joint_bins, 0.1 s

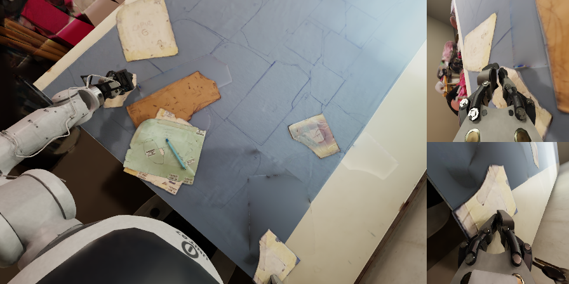R joints -156 -66 106 -116 -127 1 -25, 157 -289 15, 79 36 -49, 61 -42 67, 0. L joints 124 -40 -105 -91 86 -3 4, 356 560 49, 86 8 -50, -33 -67 -66, 0. Camera 216 22 882, 18 15 -97, 64 -77 0

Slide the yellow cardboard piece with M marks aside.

123 126 128 129 127 133 124 1 128 128 128 128 128 128 128 0
